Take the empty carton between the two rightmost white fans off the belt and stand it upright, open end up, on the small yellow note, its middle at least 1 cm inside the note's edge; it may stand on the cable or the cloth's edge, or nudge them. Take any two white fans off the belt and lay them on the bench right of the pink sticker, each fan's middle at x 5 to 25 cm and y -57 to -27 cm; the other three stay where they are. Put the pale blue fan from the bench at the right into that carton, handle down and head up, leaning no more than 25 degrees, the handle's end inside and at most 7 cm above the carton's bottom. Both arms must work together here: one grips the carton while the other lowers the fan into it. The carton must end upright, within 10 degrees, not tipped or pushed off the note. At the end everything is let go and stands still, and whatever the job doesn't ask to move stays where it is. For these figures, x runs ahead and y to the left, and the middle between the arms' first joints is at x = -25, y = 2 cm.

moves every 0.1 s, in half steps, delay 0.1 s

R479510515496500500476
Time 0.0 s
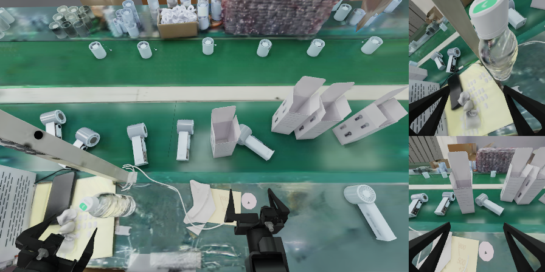C567 R529623261497535594600502502099e541635145 L416624241500562578585541467099e382626140

R453516528489500500476
R429522540487500501488
R419518544488498504500
R424524542486498503500
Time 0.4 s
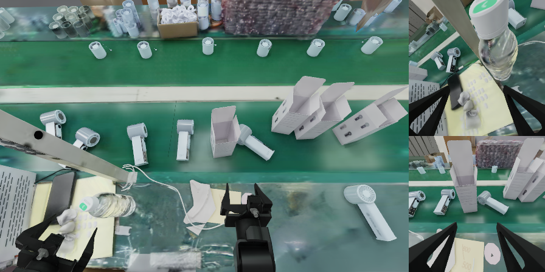C567 R522627266500542591600501500074e536636151 L416624241500562578585541467099e382626140

R452516527491498501500e489498541
R447514528491496501500e495496543
R441520532488496497500
R438522544486498496500
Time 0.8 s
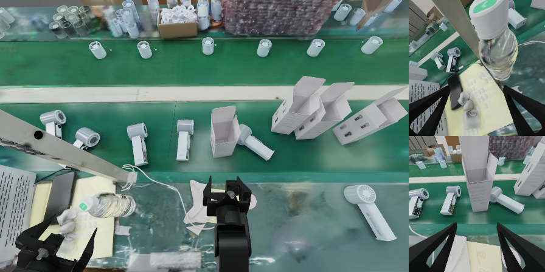C567 R513630271499548588600503499075e531636158 L416624241500562578585541467099e382626140

R446514530491498501500
R441514527490498502500e489490547
R441520532487500499500e493486558
R427520545488494497500
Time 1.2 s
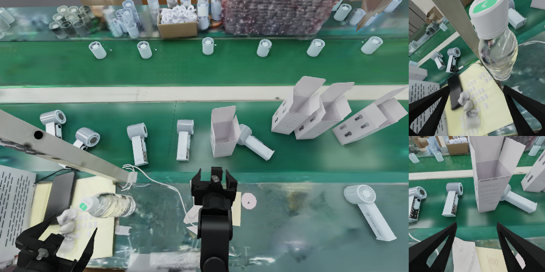C567 R503635277501556583600503497075e526634167 L416624241500562578585541467099e382626140

R457514530492498499500
R445518522489498500500
R437520530487498499500e484478558
R425518540487496499500e486472574
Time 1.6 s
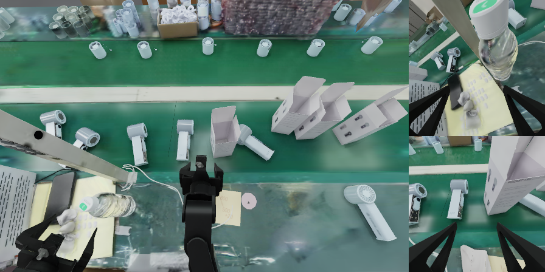C567 R495639283502562579600502496075e522632176 L416624241500562578585541467099e382626140

R446508530491494496500
R462516519490498498500
R458516517492498499500
R454510517494498500500e493478543
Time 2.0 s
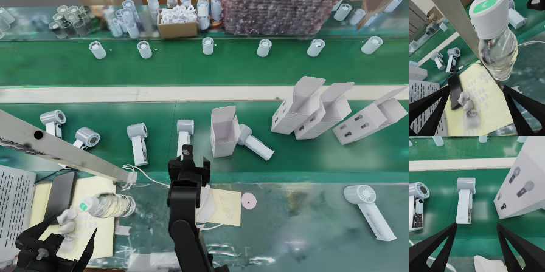C567 R488641288502566575600501496075e520628185 L416624241500562578585541467099e382626140

R462500519496498500500e505476545
R473500517498494495500
R495508513
R492510510494500498500
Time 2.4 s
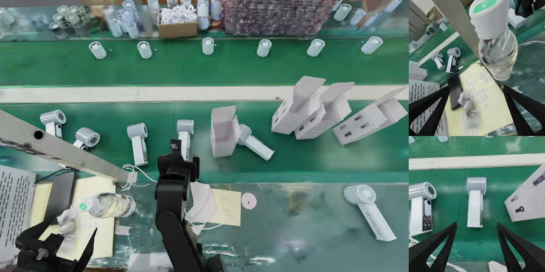C567 R480643291501569573600501497075e518624193 L416624241500562578585541467099e382626140

R487504510e509482530
R482496512e511480535
R486494513500496494500
R507504509
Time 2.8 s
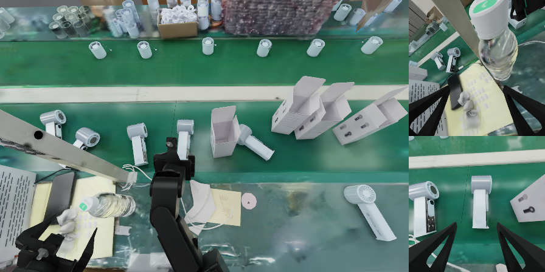C567 R476644293501570571600502497075e518622196 L416624241500562578585541467099e382626140

R507506505
R506500502e513494510
R505498504e513494510
R508496506
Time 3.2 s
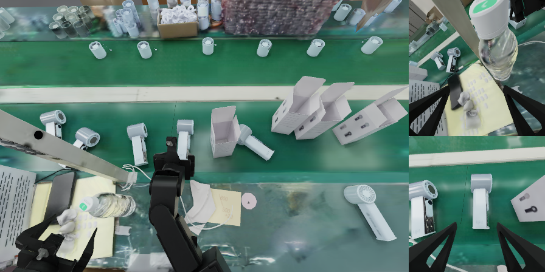C567 R476645293501571570600502496075e518621198 L416624241500562578585541467099e382626140

R510496506
R511498505
R511498505
R511498505
R511498505
R511498505
R507496505
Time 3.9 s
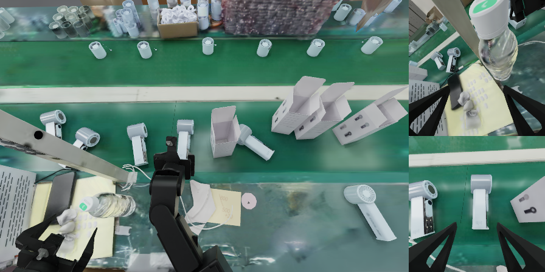C567 R476645293502571570600501496075e519621198 L416624241500562578585541467099e382626140

R501496503
hold
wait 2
R501512513
R502526527
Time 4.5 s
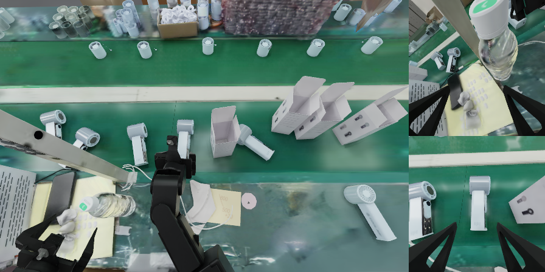C567 R477644294502570571600501497075e519620199 L416624241500562578585541467099e382626140

R503546540
R502554546e491468542
R497540527493500501500e497474533
R494532524497496497500
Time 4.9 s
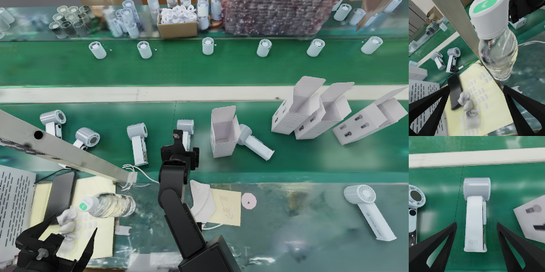C567 R479652302502571571600501496075e519616204 L416624241500562578585541467099e382626140

R492538529
R497540523494502500500
R486526512493502501500
R473512502496498505460
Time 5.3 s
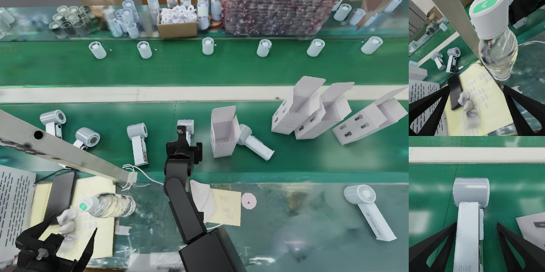C567 R482657308504570571600498497075e518612209 L416624241500562578585541467099e382626140

R474506495498498506460e491492507
R481502494498500506460
R486498496500498500460
R487496499502498501460
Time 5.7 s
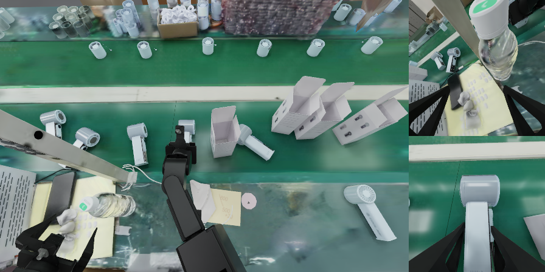C567 R479659308502571570600500497043e517611211 L416624241500562578585541467099e382626140

R487496499502498501460
R489470491
R487442484
R495416461506498502490
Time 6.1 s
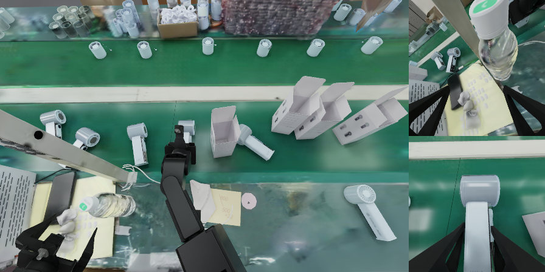C567 R479657307503573568600499497043e518611210 L416624241500562578585541467099e382626140

R507408438507498503490
R509438428509496504490
R508466430509496504490e554534455
R509482428507496505490e546528457
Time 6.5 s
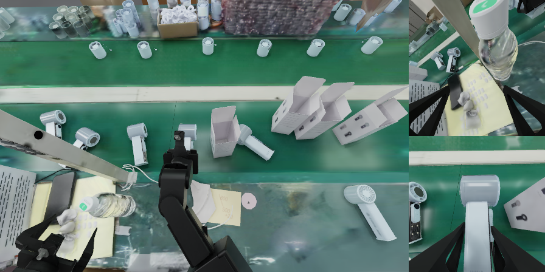C567 R482646295504572569600499496043e526618203 L416624241500562578585541467099e382626140

R503486451505494504490
R506488450
R508486440
R513484427506498502490
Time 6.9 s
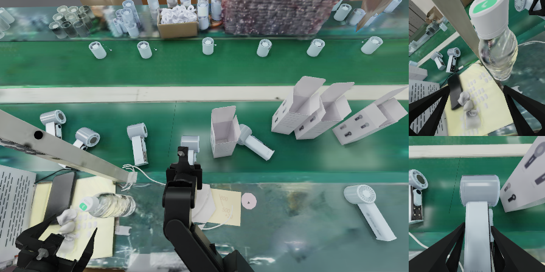C567 R485645284502572569600500497043e534622196 L416624241500562578585541467099e382626140

R511494444
R511490448
R516484442
R522484431
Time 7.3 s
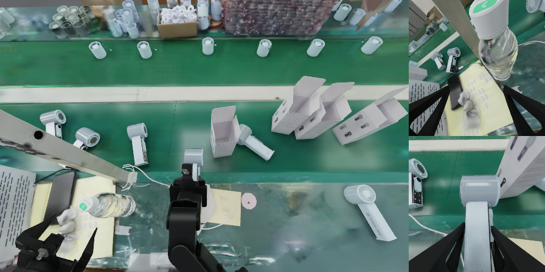C567 R489645273502572570600499497043e539626188 L416624241500562578585541467099e382626140

R514496445
R521492455
R535484454
R550486443
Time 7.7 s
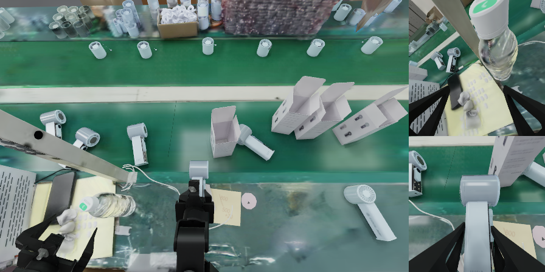C567 R494645262502572570600500498043e546628180 L416624241500562578585541467099e382626140

R536494456
R539490469
R553484477
R574486473503500503490
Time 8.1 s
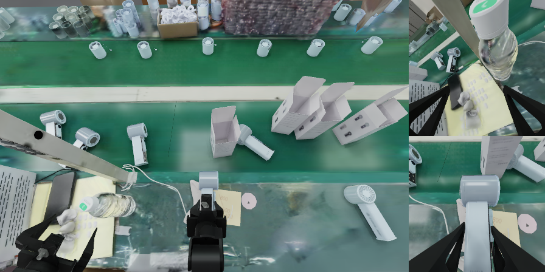C567 R502645254501572570600499499043e554628172 L416624241500562578585541467099e382626140

R556492476e541494454
R549486486e534494460
R555484493
R576488491
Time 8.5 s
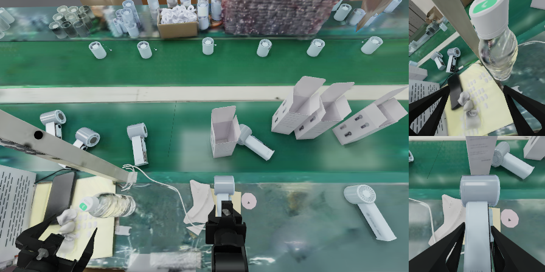C567 R513646251500572569600500500043e564625165 L416624241500562578585541467099e382626140

R566490493
R557490494
R554488495
R579490492
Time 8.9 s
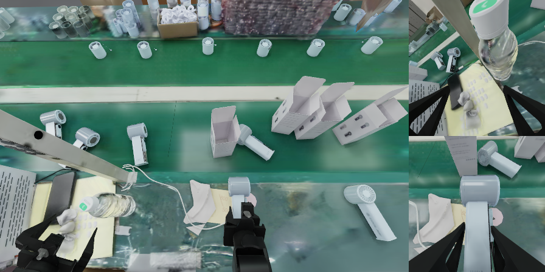C567 R525646250499572569600501500043e573621160 L416624241500562578585541467099e382626140

R564488497
R554488495
R554490495
R582492491503500497490
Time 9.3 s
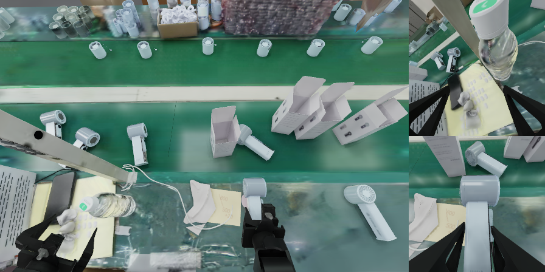C567 R535646249499572570600501499043e581616156 L416624241500562578585541467099e382626140

R564490497
R561494495
R561498493e525476467
R588500492e532466461
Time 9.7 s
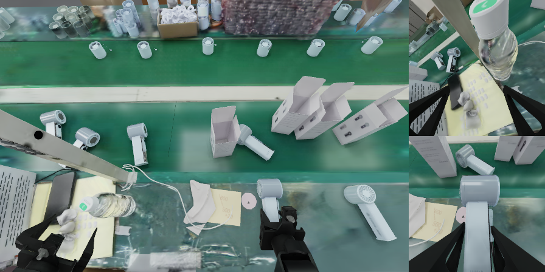C567 R548644248498571571600501501043e589609150 L416624241500562578585541467099e382626140

R569500496
R564498497
R565498495
R589500490
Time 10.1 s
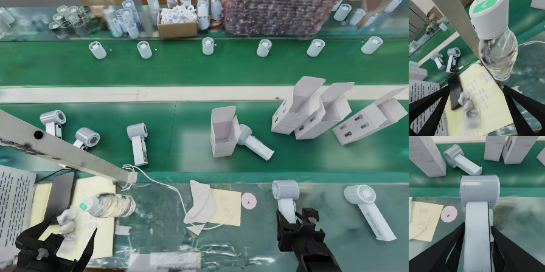C567 R560644247498570571600502501043e594604145 L416624241500562578585541467099e382626140

R571500495
R558512496
R549524497
R560528491
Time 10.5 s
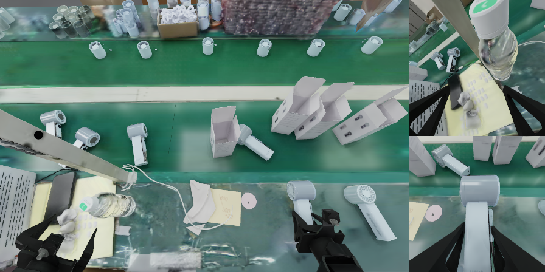C567 R570645247499570571600501501043e598598142 L416624241500562578585541467099e382626140

R551520491
R528518496
R509522499
R505526498
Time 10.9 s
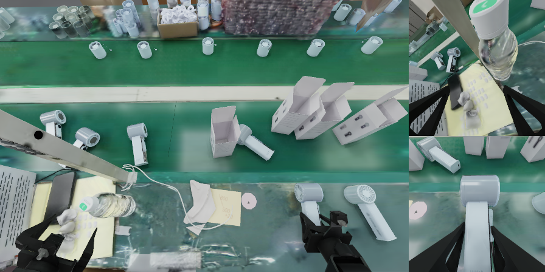C567 R578650246500571571600500500043e599596140 L416624241500562578585541467099e382626140

R500526496
R494522498
R491520501
R489520500
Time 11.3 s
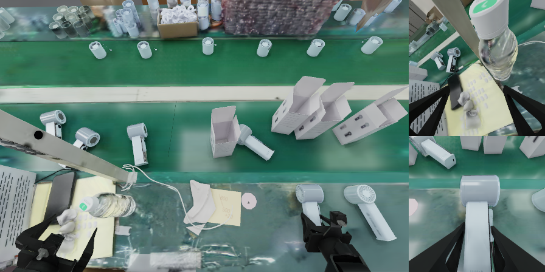C567 R581653246502571570600499499043e599596141 L416624241500562578585541467099e382626140

R490518502
R491512505
R490508504
R488502504
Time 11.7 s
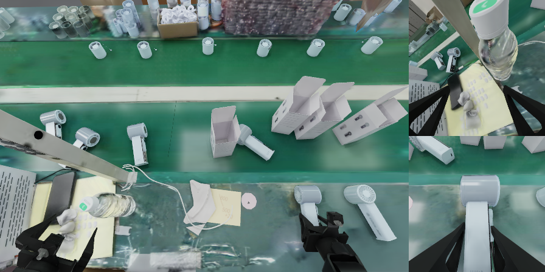C567 R581657245502571570600499499043e598597141 L416624241500562578585541467099e382626140

R488500504
R488500504
R488500504
R488500504
R492500503
R497498503
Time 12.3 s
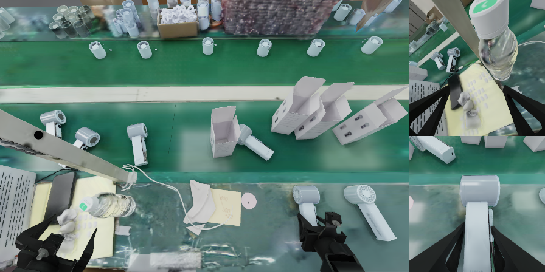C567 R580657245501571570600500499043e598598141 L416624241500562578585541467099e382626140

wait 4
R497500501500498500524
R499500502500498500524
R502500501500500500522
R503502497498500499505
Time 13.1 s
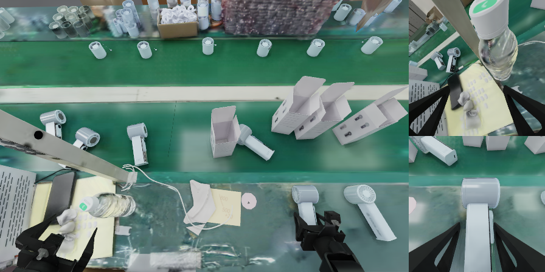C567 R579657246500570571600500500063e598599141 L416624241500562578585541467099e382626140

R502504494
R502504496
R502504496
R504478491
R503452482
R495416485500494500510
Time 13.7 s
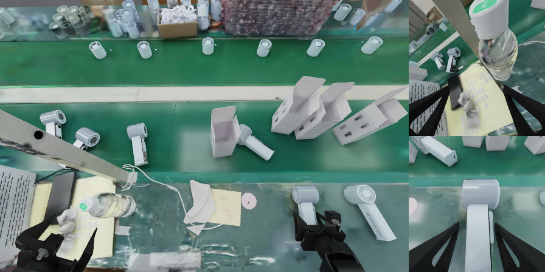C567 R579656246500571571600500500066e598599141 L416624241500562578585541467099e382626140

R496398488500488496510
R487420525502478490505
R473462549500470489500
R484492543499480493500
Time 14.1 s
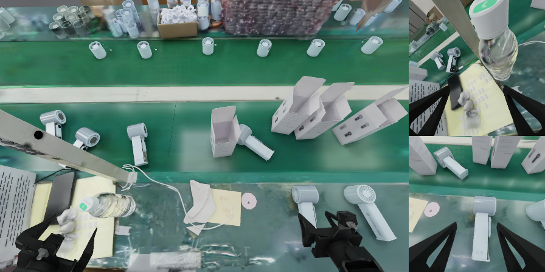C567 R574639248493570571599499511075e603591141 L416624241500562578585541467099e382626140

R500506541498484490500
R494516545495476487500
R499508543496484490500
R500508546498484490500
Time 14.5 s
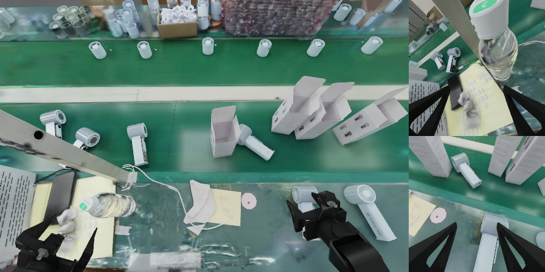C567 R569638259485569570596493528075e602591153 L416624241500562578585541467099e382626140

R486520548494474489500
R495514543494484493500
R493512547498486495500
R481524546495476491500
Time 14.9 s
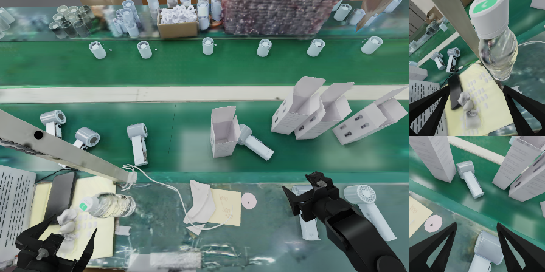C567 R566637268478571567589487543075e601591164 L416624241500562578585541467099e382626140

R486520544495484496500
R489512547496486494500
R487520551496478490500
R485516546495484496500
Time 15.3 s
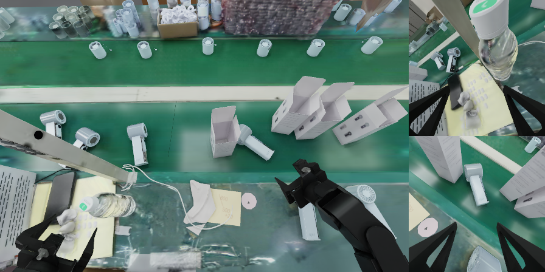C567 R561638278471573562580483558075e598591175 L416624241500562578585541467099e382626140

R488514545495486496500
R492520540495482491500
R490518546496484494500
R494512526496492498500
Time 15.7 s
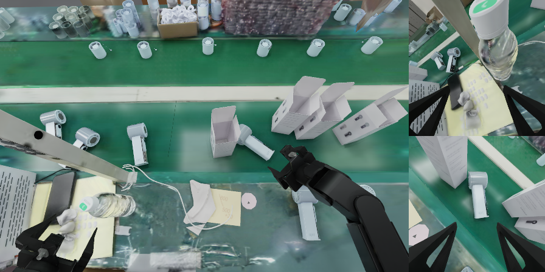C567 R556639288464574557569479569075e594589187 L416624241500562578585541467099e382626140

R504518517495496496500
R503520514495492496500
R496514520495494496500
R494508519497494497500
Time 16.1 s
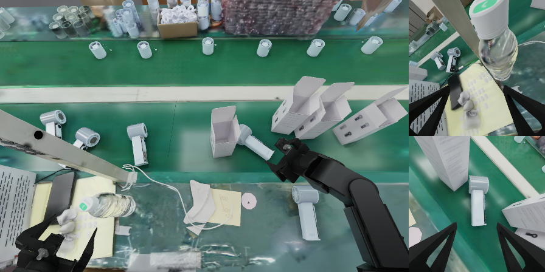C567 R554639293462575554563478574075e590587194 L416624241500562578585541467099e382626140

R495514511496494498500
R502516510494498498500
R501514509497496497500
R498512510
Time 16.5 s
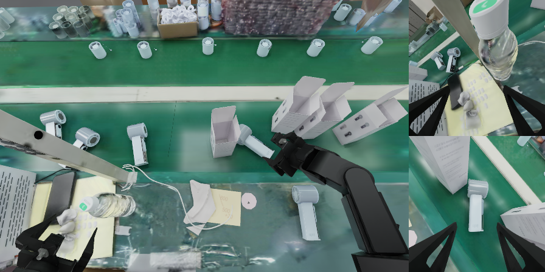C567 R552639296461575552559477577075e588585199 L416624241500562578585541467099e382626140

R498512506496498498500
R500514500
R503512497
R506512496
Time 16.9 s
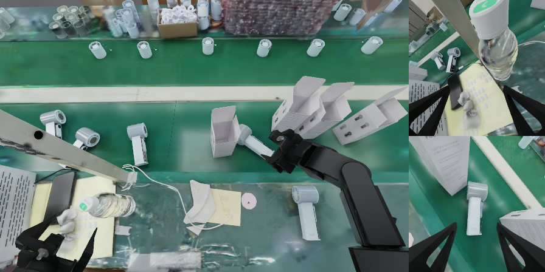C567 R552639298460576552558477578075e586584202 L416624241500562578585541467099e382626140

R504512495
R504512495
R504512495
R504512495
R504512495
R504510495
R502510494
R502510496
R502508496
R502508496
R502508496
R502508496
R502508496
R502508496
R502506496
R501506498
R499506497
R499504497
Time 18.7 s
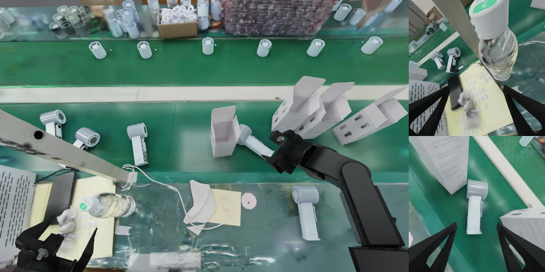C567 R552640297460576551558478578075e586584202 L416624241500562578585541467099e382626140

R499504497
R498504499
R499504497
R499504497
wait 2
R491518507
R484532517
R474550526
R471554533
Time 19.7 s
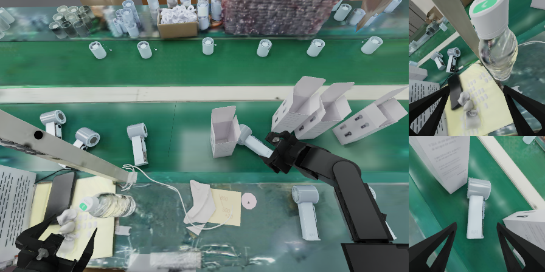C567 R550645299460576551557477579075e583585204 L416624241500562578585541467099e382626140

R486536522
R492536518
R496538524
R493534523
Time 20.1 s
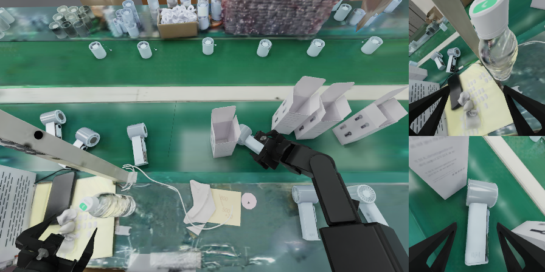C567 R545653304460576551557477579075e575585211 L416624241500562578585541467099e382626140

R487524514
R503510508498502499460
R514502504499502497460
R512498503501502498460
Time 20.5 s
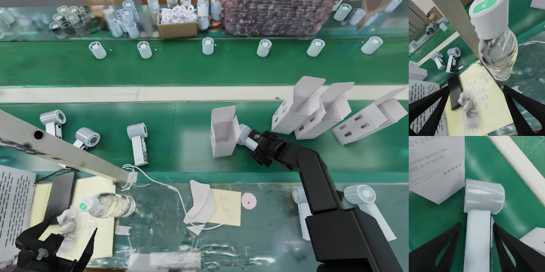C567 R543658306460576550557478579054e569585216 L416624241500562578585541467099e382626140

R506500500500500500460
R504498500500500500460
R506500502501502498460
R509474495
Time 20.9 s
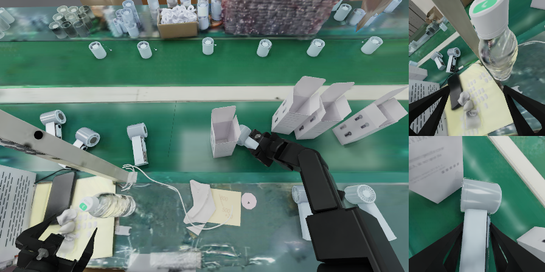C567 R543658306459576550557478579047e570584216 L416624241500562578585541467099e382626140

R513448490
R521420472505506504490
R542406457506518500490
R536432439508522501490
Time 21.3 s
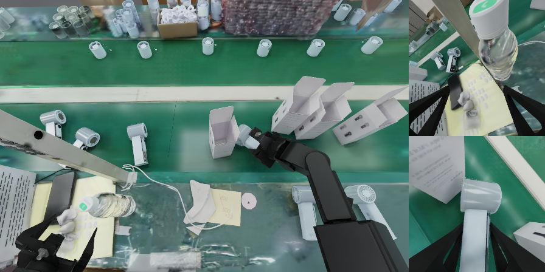C567 R542652304462579548559481578047e575586212 L416624241500562578585541467099e382626140

R515460433510526502490
R496478453507514503490
R494478448506512502490
R520468448506530500490
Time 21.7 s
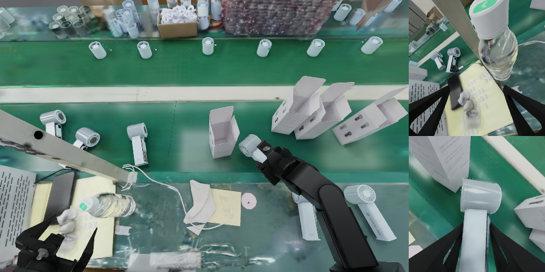C567 R547647291473579555573480565047e586596192 L416624241500562578585541467099e382626140

R518472453508518501490e521524435
R512486444504516500490e514526436
R516476446504528500490
R501472457506514500490
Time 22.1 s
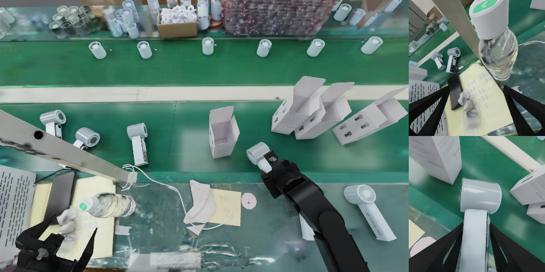C567 R551646281485578560585479549047e588602180 L416624241500562578585541467099e382626140

R504482450505514498490
R523478445505530498490
R510478454506518500490
R504484450504516500490
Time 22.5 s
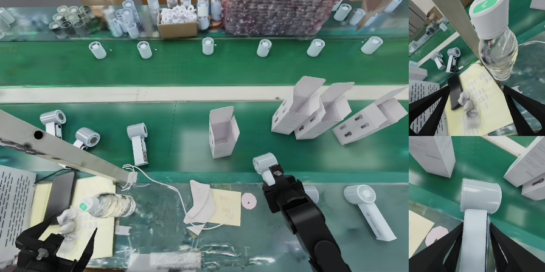C567 R552647270495578562592479534047e588606170 L416624241500562578585541467099e382626140

R514476445505528498490
R503478456506516500490
R492490451503514503490
R504482445506528502490
